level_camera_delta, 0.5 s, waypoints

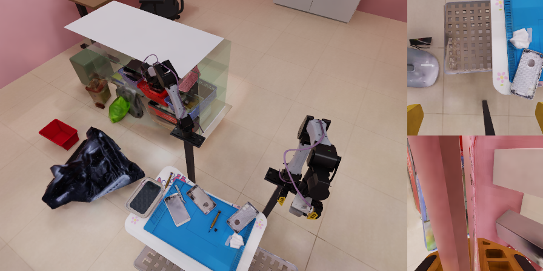R -278 1133 1307, 32 76 56, 35 -65 68, 2. L 344 882 316, -22 89 -39, -86 1 50, 94. Camera 1182, 0 80 60, 100 0 0

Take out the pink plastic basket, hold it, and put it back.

R477436448518480501498
